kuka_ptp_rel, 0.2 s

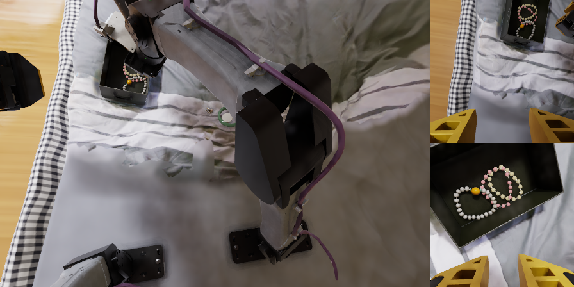R joints 29 118 104 -47 0 -28, 451 68 143, 43 24 -87, 78 -58 23, 19. L joints 12 77 100 -84 7 11, 277 218 318, 50 -1 -87, -1 -100 1, 39. Camera 72 -4 591, 32 -12 -94, -15 -99 8

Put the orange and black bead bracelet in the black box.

R: PTP_REL {A1 -1.06, A2 -6.74, A3 -9.98, A4 0.40, A5 3.43, A6 6.38}
R: GRIP(18.1)
L: GRIP(37.7)
